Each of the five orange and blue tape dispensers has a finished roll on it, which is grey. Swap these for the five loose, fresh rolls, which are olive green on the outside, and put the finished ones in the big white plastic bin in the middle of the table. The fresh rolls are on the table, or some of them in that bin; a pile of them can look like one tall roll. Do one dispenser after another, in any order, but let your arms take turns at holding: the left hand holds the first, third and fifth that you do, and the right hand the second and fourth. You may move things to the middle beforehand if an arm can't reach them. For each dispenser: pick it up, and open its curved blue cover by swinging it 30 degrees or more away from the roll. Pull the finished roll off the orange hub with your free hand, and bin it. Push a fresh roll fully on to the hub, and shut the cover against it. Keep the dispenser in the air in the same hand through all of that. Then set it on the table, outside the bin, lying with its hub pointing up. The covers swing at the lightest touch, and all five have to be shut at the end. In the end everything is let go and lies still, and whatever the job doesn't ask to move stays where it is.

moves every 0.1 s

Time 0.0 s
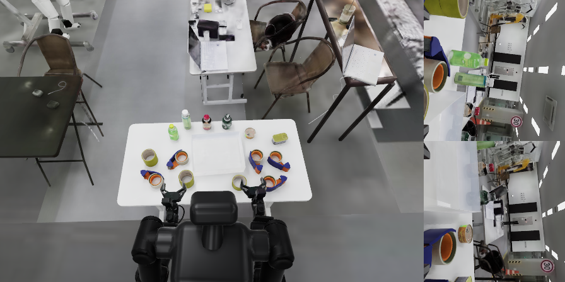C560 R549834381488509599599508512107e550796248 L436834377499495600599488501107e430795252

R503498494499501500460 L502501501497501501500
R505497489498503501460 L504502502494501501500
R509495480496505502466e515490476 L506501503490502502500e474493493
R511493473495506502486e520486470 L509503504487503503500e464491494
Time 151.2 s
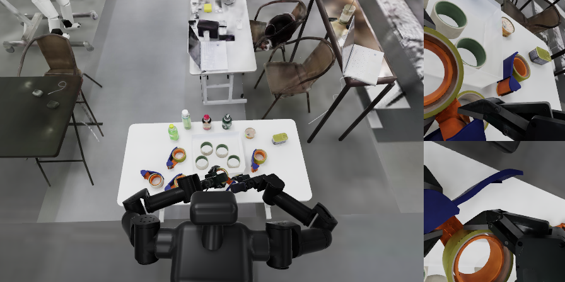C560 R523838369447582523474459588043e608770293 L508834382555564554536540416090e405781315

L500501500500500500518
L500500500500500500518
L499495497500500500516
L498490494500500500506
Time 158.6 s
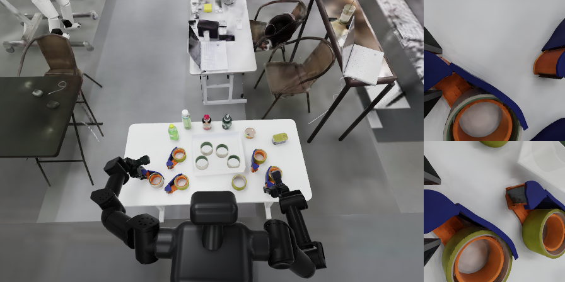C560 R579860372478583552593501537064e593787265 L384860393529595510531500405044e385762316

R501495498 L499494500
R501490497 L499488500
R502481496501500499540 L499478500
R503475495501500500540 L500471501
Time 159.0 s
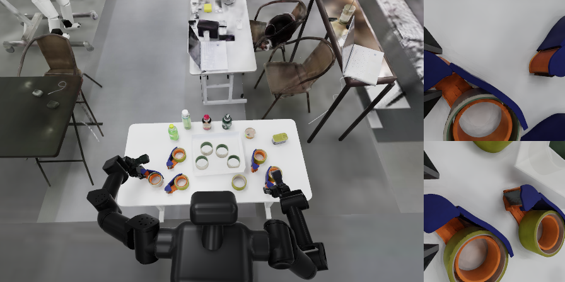C560 R579854371478583552593501538085e594785263 L384855393529595509531499405044e381759314

R501472495501499500531 L500467501500500500490
R498471495501498500512 L502466501499499499490
R489475496504495501500 L508468501496498497490
R483479497506493502500 L514472499493497496490
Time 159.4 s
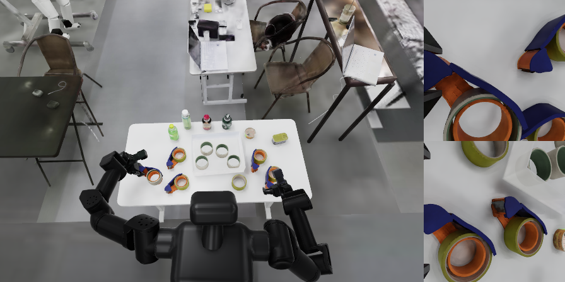C560 R576843370474580554591500542106e597783260 L386843392532595504534493406044e377754312

R476486496506491503500 L522477499489496495490
R472487498507490503500 L527480498487495493490
R470489498507490502500 L532483500486495492490
R468490498507489503500 L531484498485495492490
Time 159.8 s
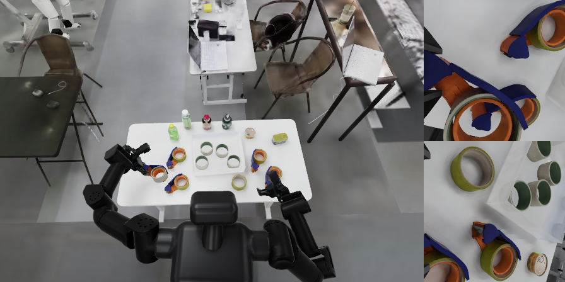C560 R565837370463572558584499555106e598781256 L396836389541590487539469413044e380753317

R468489498507488503500 L531483499485494492490
R469490497506489502500 L530483498485494492490
R469489498504489501500 L531484498486495492490
R468489498503489501500 L531485498486495492490
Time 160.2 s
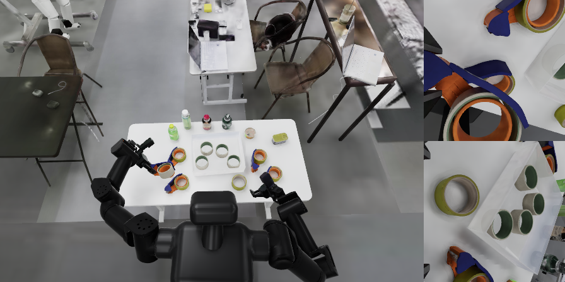C560 R552833369452567556574497567106e599780256 L408830387554579471541446426044e386754324

R469486501504489501500 L531486497488493493490
R468487501503488501500 L532488496491491493490
R468487501503488501500 L532492493496488493490
R468486501504489501500 L532496492500486495490
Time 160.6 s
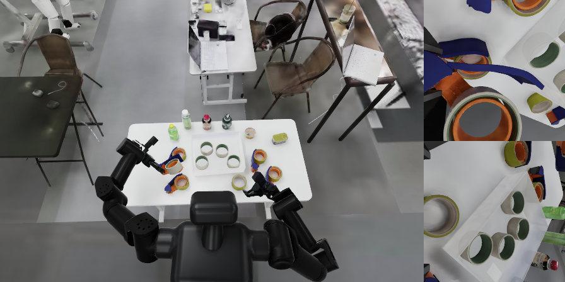C560 R541828368443564551563495577106e601780261 L420826386564571472545435438044e388755325

R468486501504489501500 L530498488502485495490
R468486501504489501500 L530499488504483495490
R469486501504489501500 L529500486505483496490
R468486501504488501500 L529501484505484496490
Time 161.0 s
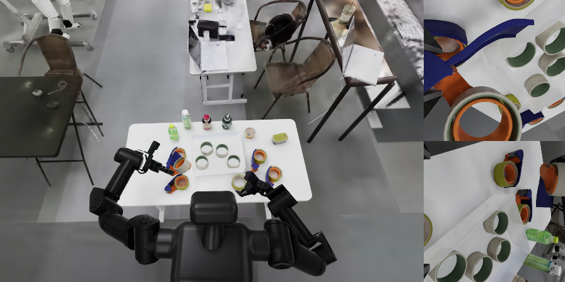C560 R526823368433560543549491587106e601781267 L434825383573568497557437448044e382762312

R469486501503489500500 L529503483505486499490
R469486502503490499500 L529505483505488502490
R468485502503491498500 L531505483506492507490
R467485501502492497500 L530507483507494511490e506518480
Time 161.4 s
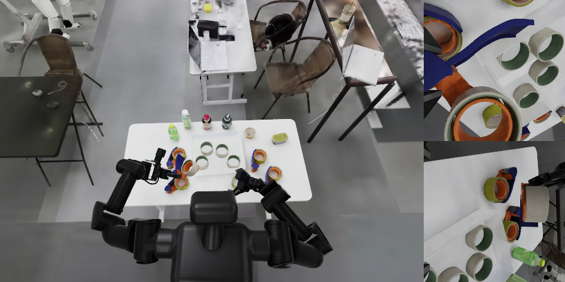C560 R514818368429561536536488592106e599782276 L445827378565574515571447453044e383772300

R467484501501492496500 L531506484508496512490e507515485
R467484501501493495500 L528507483508497515490
R468486502501493494500 L530506483508497515490
R468488502501493495500 L533504484508497514490e517518495
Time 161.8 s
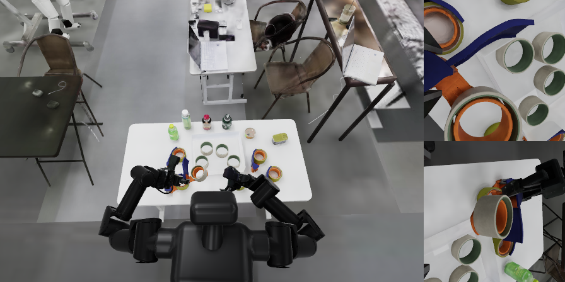C560 R502814367432567529526485595106e595784289 L456831372544585528584472453044e389780296

R473496504501494495500 L532504485507497513490e514512499
R478503504500494495500 L527505486506498512490
R486505503500496496500 L522502491505499508490
R491507504501497497500 L519501492504500506490e507504504
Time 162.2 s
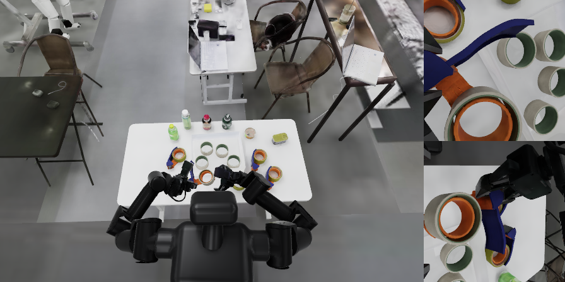C560 R495814368434571525519484597106e590784298 L464833368529589536589489455044e395784295

R494511503500497497500 L515502493504499506490e504501505
R495511502499497498500 L512501494503499506490
R495508503500498498500 L511500495502499505490
R496507503 L511500496502500503490
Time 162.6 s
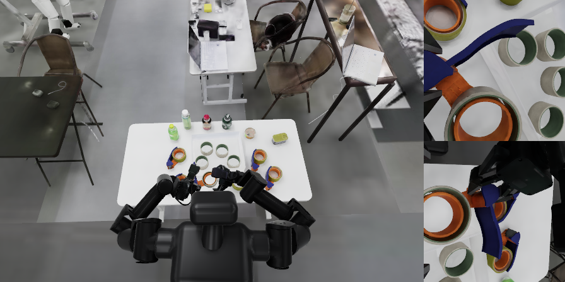C560 R493819369436573522515483597106e589784301 L468834366519589541590500457044e398786297

R496506502500499499500 L509500497502500503490e503501504
R497507502500498499500 L508500498503500503490e503500504
R497506502500498498500 L508500498503500503490
R497506502 L506499498502499503490
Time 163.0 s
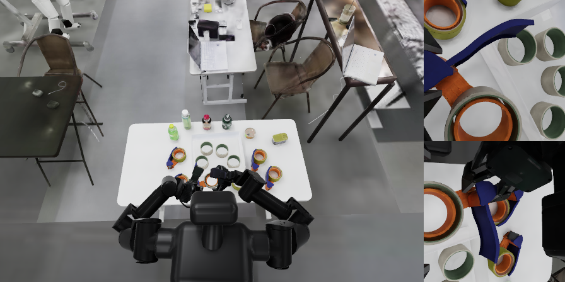C560 R492822370437575521512483598106e588784302 L471835365514589543591506458044e400787298

R497503501 L506498498
L504499499
L502499501
L501499501
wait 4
R498505501
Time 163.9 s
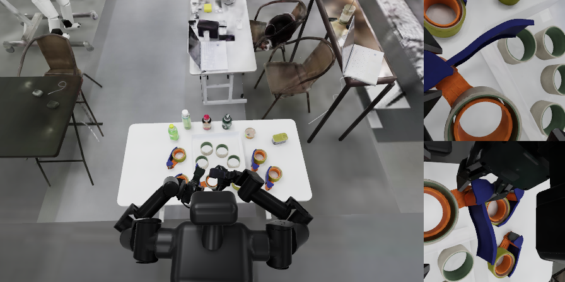C560 R491822370437575521512483598106e587784303 L472835365514589544591507458044e401787298

R496510502
R495516503
R494518503
R496514501
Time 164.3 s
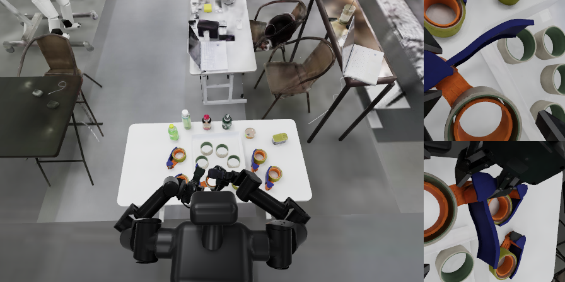C560 R489827372437574521512482598106e585785303 L472835365514589544591507458044e401787298

R497509499
R499505499500500500460
R500503499500500500460
R500502499500500500460
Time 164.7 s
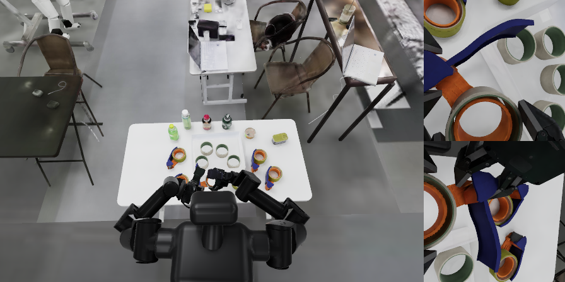C560 R488829372437574521512482598086e584785303 L472834365514589544591507458044e401787298

R501502499500500499460
R501502498500500499460
R501501498499500500460
R500495498
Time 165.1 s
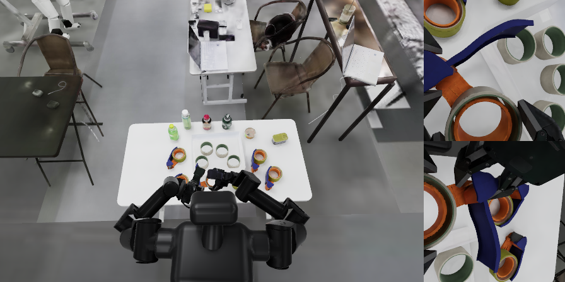C560 R488829372437575521512482598086e584785303 L472834365514589544591507458044e401787298

R500489497
R500478497
R499470496
R498468498501501502490
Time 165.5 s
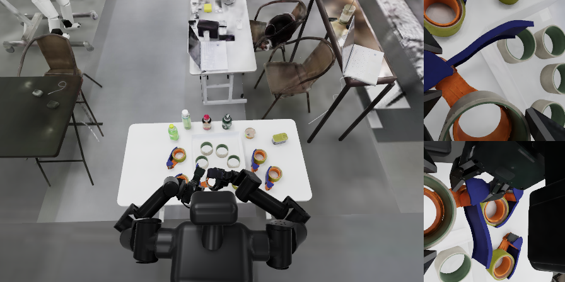C560 R489822370437575521513483598086e585785303 L472834364514589544590507458044e401787298

R499469500501503504490
R500475506501507507490
R500481510501509510490
R502488512500512511490
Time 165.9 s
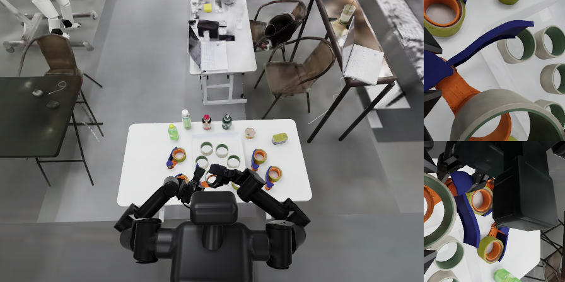C560 R489813373433568529525484596086e583787301 L472834365514589544591507458044e401787298

R503490516500514512490
R504493520498515509490
R506496525497516505490
R506496531496516502490
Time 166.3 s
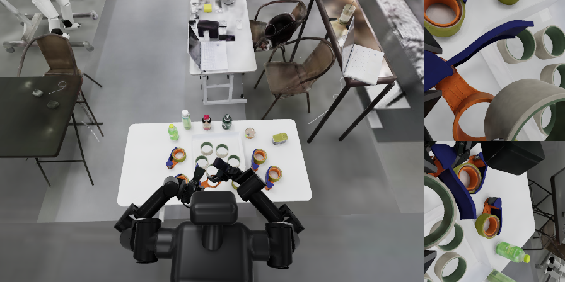C560 R491811382434563542547491588086e576792297 L472834365514589544591507458044e401787298

R506498534495516500490
R507495537496516498490
R506495537496516498490
R506495537496516499490
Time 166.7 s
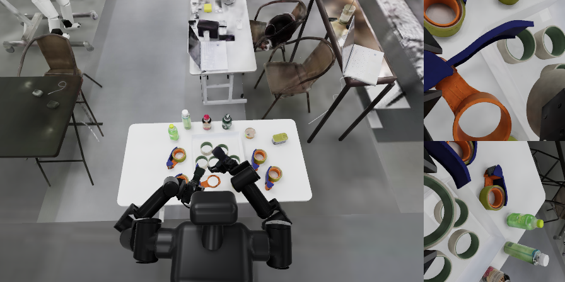C560 R494812396447568551566495575086e563792304 L472834365514589544591507458044e401787298

R506496536495516499490
R506502532494516498490
R504508528494515498490
R502518520493513497490
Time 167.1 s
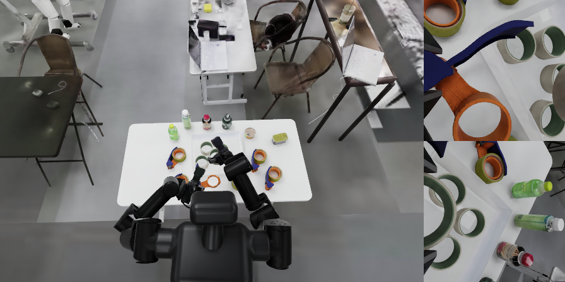C560 R496815408463575555581498558086e550789312 L472834365514589544591507458044e401787298

R502525515492512497490e488488518
R502529512491512497490
R508528515491512496490
R505529512493509497490
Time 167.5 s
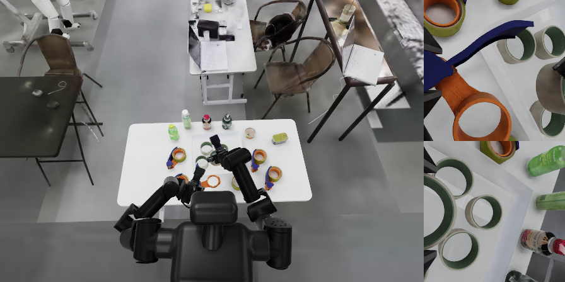C560 R497829412476583550590500544086e547785318 L472834365514589544591507458044e401787298

R504529510495507498490
R501532504497504498490
R501528503
R499520500499500500490e510496505
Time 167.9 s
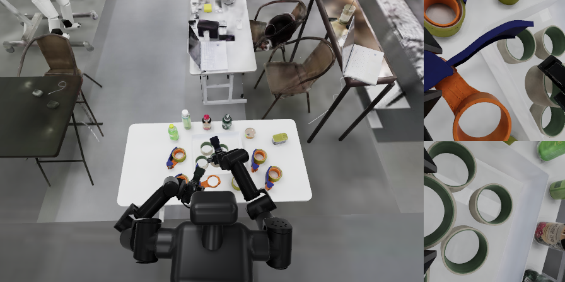C560 R497840413479586547592501540086e547783321 L472834365514589544591507458044e401787298

R501517500e513495506
R506515504
R501512502
R500510500
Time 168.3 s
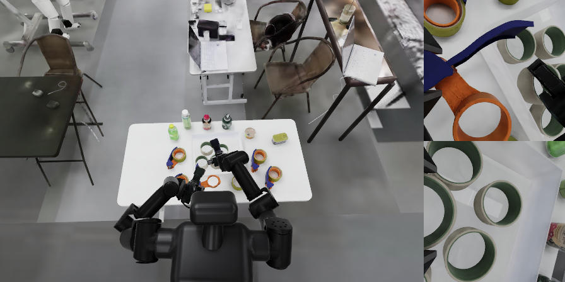C560 R497846414480586547592500539086e550782322 L472834365514589544591507458044e401787298

R500508501e507496504
R500504501e509495506
R504503503
R501503503
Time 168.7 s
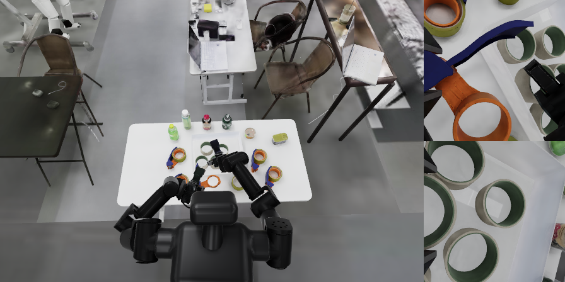C560 R497849414480586547592500539086e552781323 L472834365514589544591507458044e401787298

R501504501
R501504501500500500514
R500505501500500500511e506495505
R500503501501500500509e507495505
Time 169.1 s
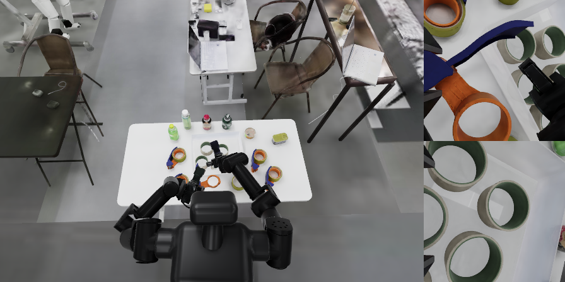C560 R497851413479586547592501539096e553781324 L472834365514589544591507458044e401787298

R504499503
R502498502
R499497502
R500498502
R500498501
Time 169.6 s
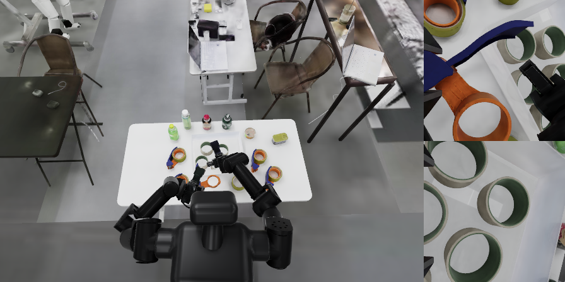C560 R498851414480586547592500539097e554780324 L472834365514589544591507458044e401787298

hold
hold
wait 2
R500494499
R501489497
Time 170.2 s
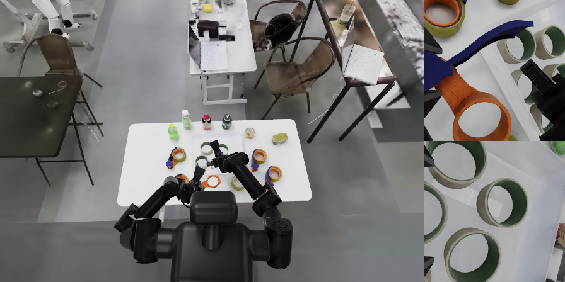C560 R498849413480586548592500540097e555780324 L472834365514589544591507458044e401787298

R503481495500500500510
R505478492500499500510
R507476491501497501507e523499497
R511477488501495502500e530498496
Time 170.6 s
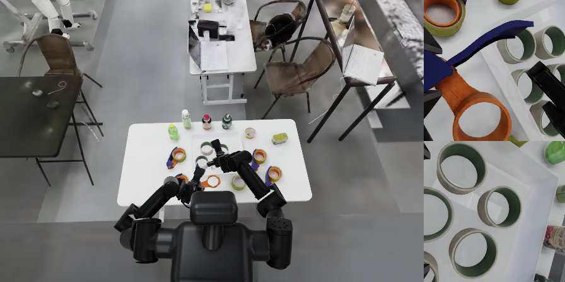C560 R499840410477585547591501542106e561781322 L472834365514589544591507458044e401787298

R520483485502492501500
R521487482503490502500
R524496477503488502500
R524500476503488502500
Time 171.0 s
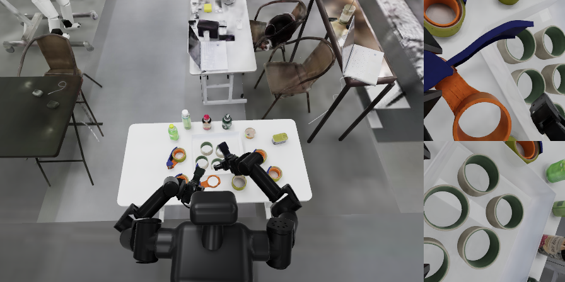C560 R506835404467582546584503554106e575780319 L472834365514589544591507458044e401787298

R526502476503488501500
R525502475502488501500
R526503476502488501500
R526503476503488502500
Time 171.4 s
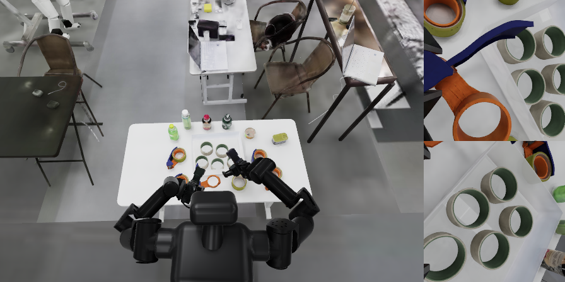C560 R517835394455579542571503570106e594774310 L472834365514589544591507458044e401787298

R526504475502488502500
R525506475502488501500
R522511479503488501500
R519517480502488502500
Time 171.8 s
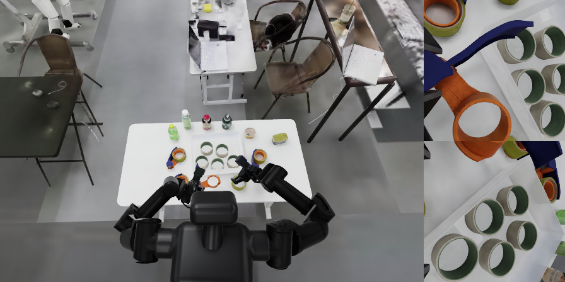C560 R526836386445575537557501582106e606768303 L472834365514589544591507458044e401787298

R516524483501489502500
R514527487501490501500
R509522491500493500500
R507518493500495500500
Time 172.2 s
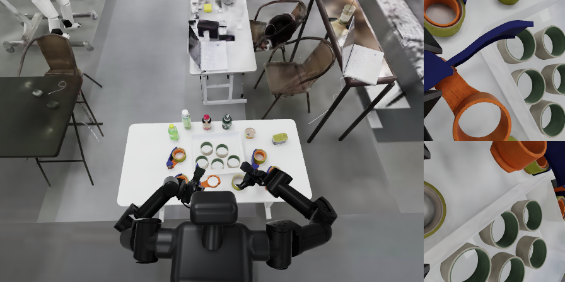C560 R531844382439573531545501589106e608767299 L472834365514589544591507458044e401787298

R504515495501495501500
R504516494500496501500
R503513495500497501500
R503510496500497501500
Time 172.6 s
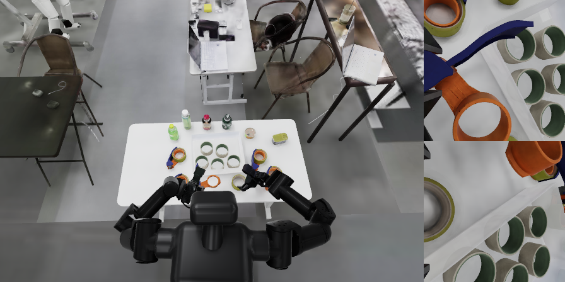C560 R532849380436571528540500592106e607768299 L472834365514589544591507458044e401787298

R502510497
R502510497500498500500
R501509496500497500500
R501508496500497500500
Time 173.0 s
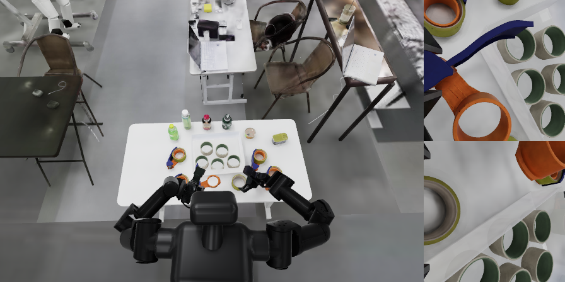C560 R533852379435571526537500593106e606769299 L472834365514589544591507458044e401787298

R500505498
R500503499
R500502499
R500502499
R500502499
R499502499
hold
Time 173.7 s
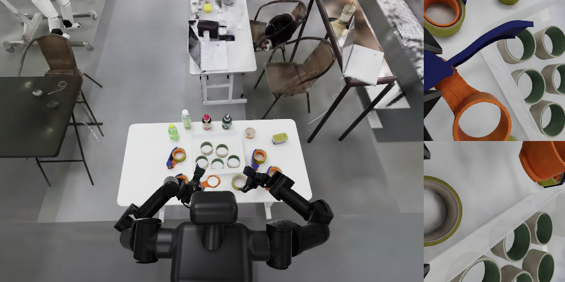C560 R533853379434571525536500593106e606770299 L472834365514589544591507458044e401787298

hold
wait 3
R497506501
R495513502
R492520502
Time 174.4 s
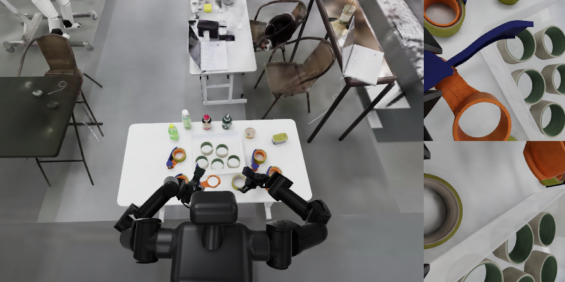C560 R532856380434571525536500593106e603771300 L472834365514589544591507458044e401787298

R491524503
R493518502
R495511501
R499505501500500500460
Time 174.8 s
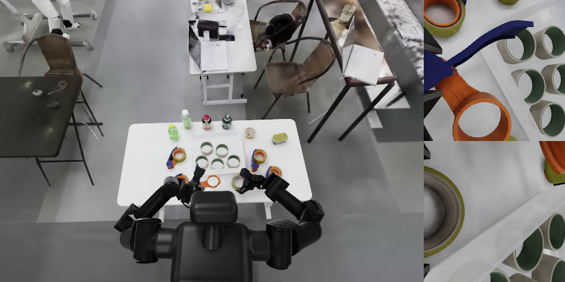C560 R529863380434571525536500593102e599775302 L472834365514589544591507458044e401787298

R499501500500500500460
R500500500500500500460
R500500500500500500460
R500499501500500500460
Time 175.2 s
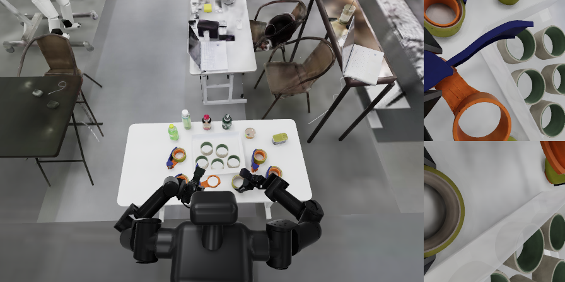C560 R529863380434571525536500593090e599775302 L472834365514589544591507458044e401787298

R500499501500500500460
R500494500
R500488500
R500477502502500501490
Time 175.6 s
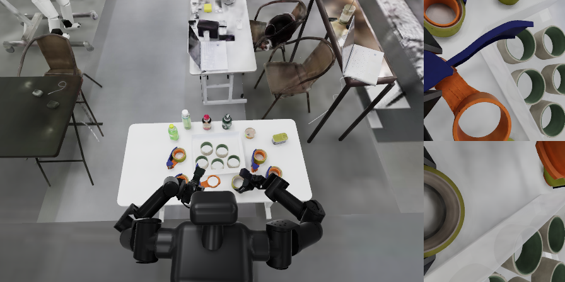C560 R529860379434571524535501594090e601774301 L472834365514589544591507458044e401787298

R499468504
R498464503503500501490
R497462503504500502490
R497461502504499502490
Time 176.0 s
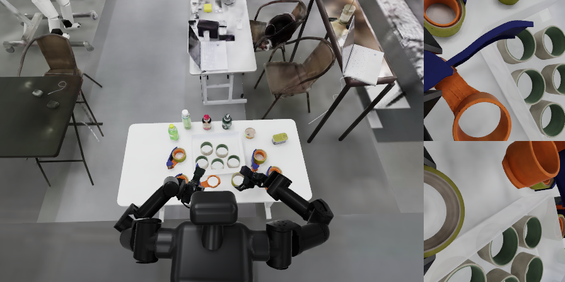C560 R528849379433569526535499594090e606769299 L472834365514589544591507458044e401787298

R497462502503499501490
R496461503504499502490
R496461503504499502490e509490493
R497462502504500501490e509491493
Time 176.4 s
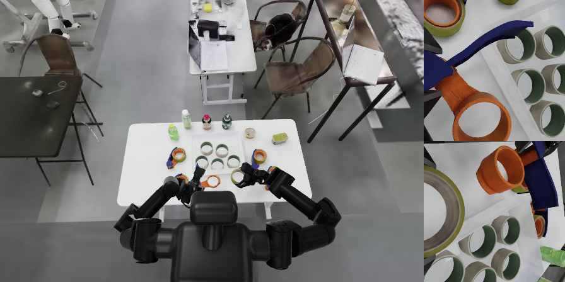C560 R526833379431567528534495594090e611764297 L472834365514589544591507458044e401787298

R496462500504500502490
R496464499503499502490
R496464500503499501490
R491467500504499501490
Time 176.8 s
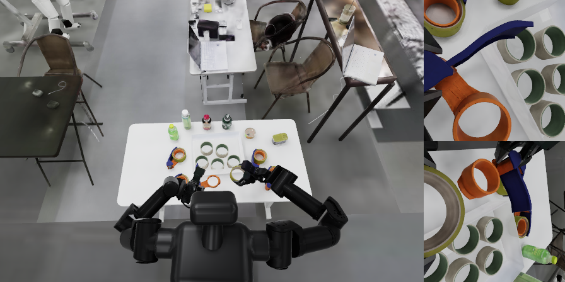C560 R524821378430565529533494594090e614760296 L472834365514589544591507458044e401787298

R487472499505499502490
R480482494504499502490
R474489491503499502490
R468494488503499502490
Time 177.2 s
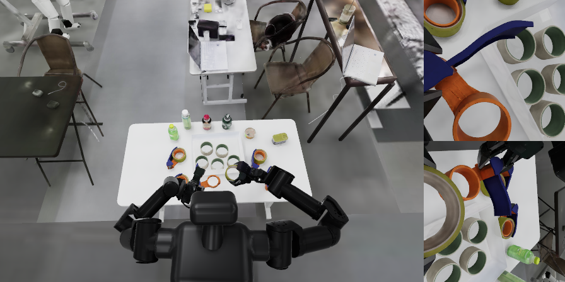C560 R516813376428561533533488594090e613760296 L472834365514589544591507458044e401787298

R466498487503499502490
R466501486503498502490
R466502486502498502490
R468506488502499502490
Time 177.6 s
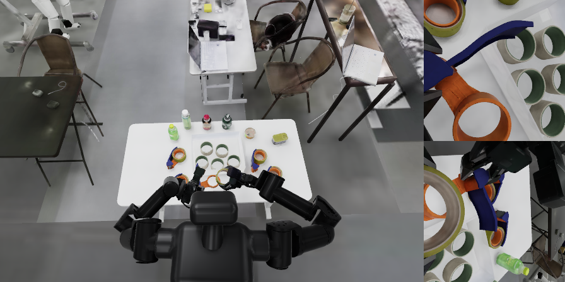C560 R503814371426558534532485594090e609766298 L472834365514589544591507458044e401787298

R473508492e485520500
R482507494501499501490e489515499
R486506499
R489508503
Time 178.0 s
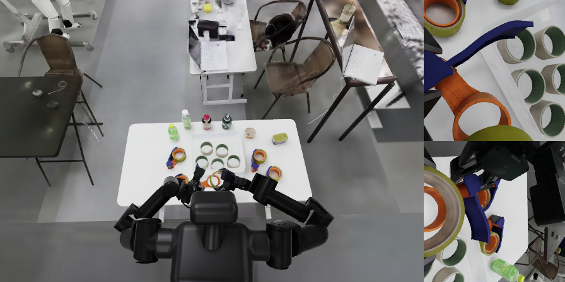C560 R495817369425557534531484594090e604771298 L472834365514589544591507458044e401787298

R489508502
R492506503
R494504503
R495503504
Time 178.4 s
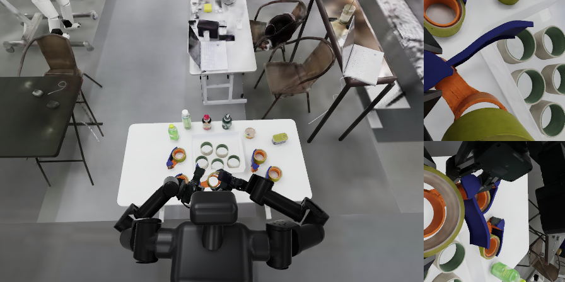C560 R492820369425557534531484594090e601774300 L472834365514589544591507458044e401787298

R495502504
R495502505
R495503505
R497501504
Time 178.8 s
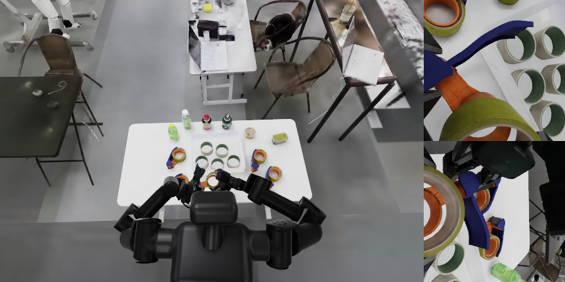C560 R490822370425557534531484594090e600775301 L472834365514589544591507458044e401787298

R498499502
R500498502
R500499502
R500499502
R500498501
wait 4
R500502501501500501490
R500505502
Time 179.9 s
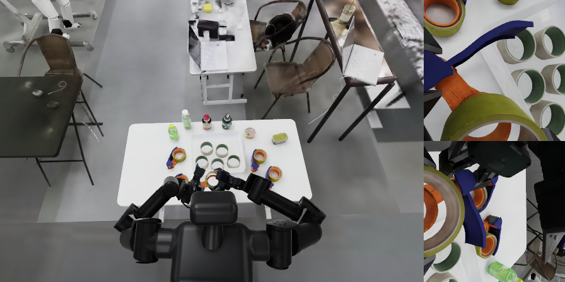C560 R490821371424555535531483594090e599775301 L472834365514589544591507458044e401787298

R501509500
R499508499
R498506499
R497506499
